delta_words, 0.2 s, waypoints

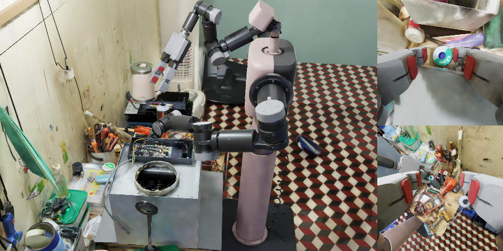R -152 948 1727, -48 82 -32, -38 13 91, 106. L -236 1306 1544, -28 86 43, 96 28 4, 74. Camera 1344, 0 56 83, 100 0 0

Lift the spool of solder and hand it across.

R right 0 L left 1 down 3 tipaway 0 open 1
